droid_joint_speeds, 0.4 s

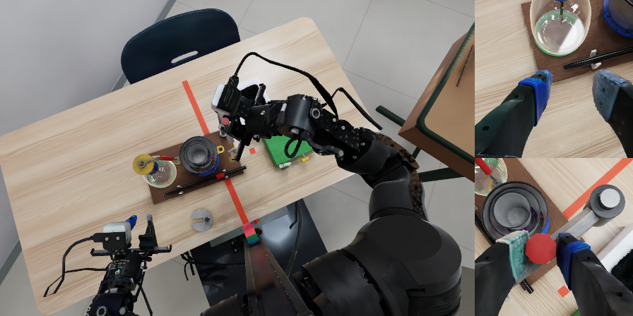R joints 34 39 -35 114 54 0 -70, 322 -48 271, 48 51 -72, 73 -69 0, 17. L joints 55 -46 -21 123 -42 -11 18, 210 221 190, 73 -28 -62, -36 -93 0, 31. Camera 144 1 770, 18 -8 -98, -41 -91 0

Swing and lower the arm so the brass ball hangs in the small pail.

[0.16, -0.27, -0.17, -0.17, -0.16, -0.09, -0.04, 1.00, 0.00, 0.00, 0.00, 0.00, 0.00, 0.00, 0.00, 0.65]
